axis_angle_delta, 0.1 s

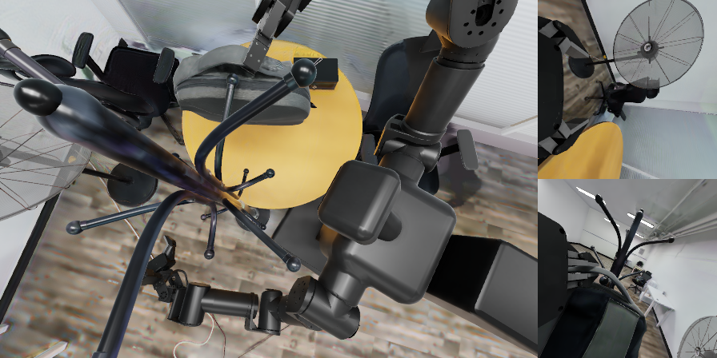R 393 -91 788, -12 98 -19, 47 -12 -88, 13. L 561 434 263, 88 -38 -28, -39 -92 1, 107. Camera 231 120 1115, 9 -15 -98, -85 -52 0

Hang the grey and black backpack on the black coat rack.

right position: -0.8 1.1 -0.5; rotation: -0.73 -0.66 0.18 0.1; gripper: 0.0
